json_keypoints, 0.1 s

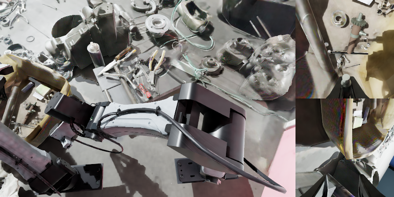R 219 221 191, 51 56 -66, 26 63 73, 36. L 291 497 151, -17 0 -99, -16 -99 3, 8. Camera -8 -5 728, 42 -6 -91, -7 -100 3
{"right": {"points": [158.1, 154.0, 270.3, 211.8, 203.2, 170.9, 226.1, 238.3, 211.5]}, "left": {"points": [311.2, 497.0, 269.7, 288.5, 483.0, 151.8, 293.1, 511.1, 151.1]}}

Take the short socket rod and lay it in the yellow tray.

{"right": {"points": [163.6, 132.7, 280.1, 218.7, 182.1, 181.7, 233.3, 216.3, 222.5]}, "left": {"points": [304.9, 516.5, 227.8, 281.2, 507.6, 110.1, 284.1, 527.3, 109.7]}}
